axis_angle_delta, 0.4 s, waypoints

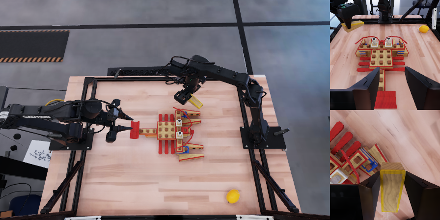R 174 -109 166, 0 0 -100, 76 -66 0, 31. L -2 163 238, -2 -86 -50, -100 1 1, 36. Camera -301 15 1024, 42 0 -91, -1 -100 0

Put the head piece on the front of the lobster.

right position: -10.4 6.1 0.7; rotation: 0.02 -0.01 1.00 27.9; gripper: 0.0
left gripper: 3.7
